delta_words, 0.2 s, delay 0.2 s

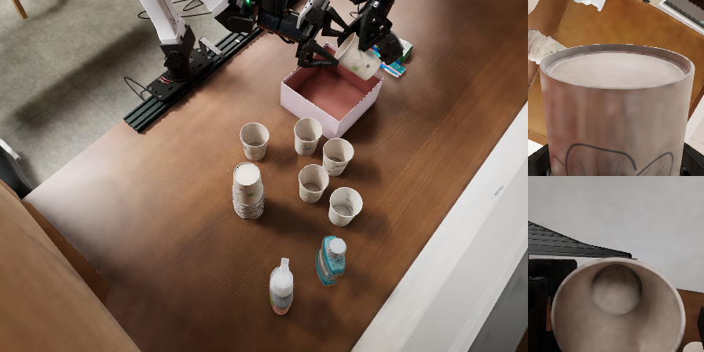R 167 614 626, 89 11 -45, -45 -2 -89, 92. L 192 622 616, -45 2 -89, 41 -88 -22, 67. Camera 871, 0 89 46, 100 0 0

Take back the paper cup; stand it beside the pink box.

R right 2 up 5 near 1 tipright 1 close 1 L right 0 tipaway 0 close 6
